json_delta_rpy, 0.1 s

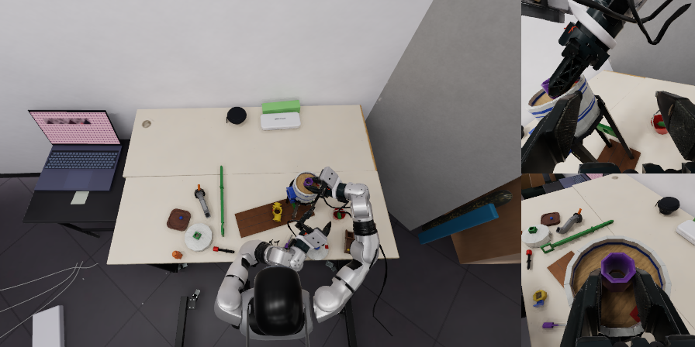R 386 -129 275, 43 79 -44, 87 -48 -1, 28. L 264 -156 270, 79 -61 -3, -57 -73 -38, 70. Camera 20 39 1116, 44 0 -90, -2 -100 -1

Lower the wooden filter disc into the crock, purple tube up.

{"right": {"position": {"x": 0.2, "y": -0.2, "z": 3.2}, "rotation": {"roll": 0.2, "pitch": -0.6, "yaw": 0.1}, "grip": 0.19}}
